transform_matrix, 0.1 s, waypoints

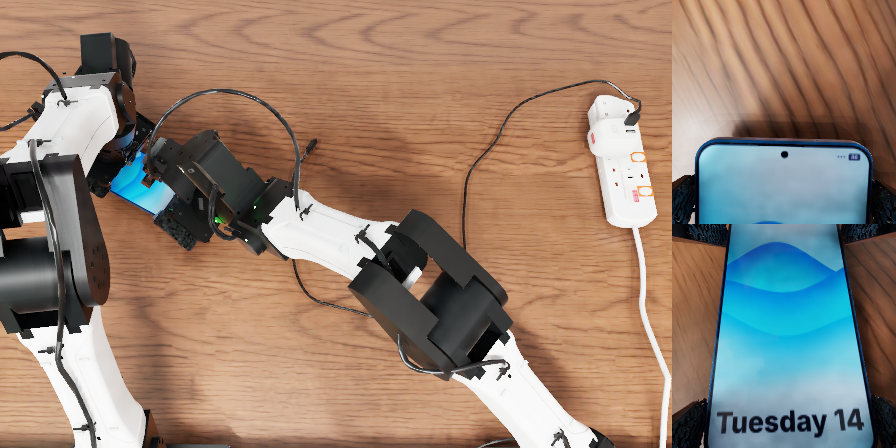R 368 254 29, 33 67 -66, 88 -48 -5, 76. L 425 358 28, 13 34 -93, 87 -48 -5, 76. Camera 23 25 889, 34 0 -94, 1 -100 0
right matrix: 0.349 0.877 0.331 0.368 0.565 -0.479 0.672 0.254 0.747 -0.047 -0.663 0.029; gripper: 0.076
left matrix: 0.470 0.873 0.130 0.425 0.807 -0.484 0.338 0.358 0.358 -0.054 -0.932 0.028; gripper: 0.076

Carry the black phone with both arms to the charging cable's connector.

right matrix: 0.376 0.796 0.473 0.387 0.485 -0.605 0.632 0.233 0.790 -0.008 -0.614 0.092; gripper: 0.070
left matrix: 0.558 0.795 0.241 0.464 0.724 -0.607 0.328 0.325 0.406 -0.008 -0.914 0.082; gripper: 0.071
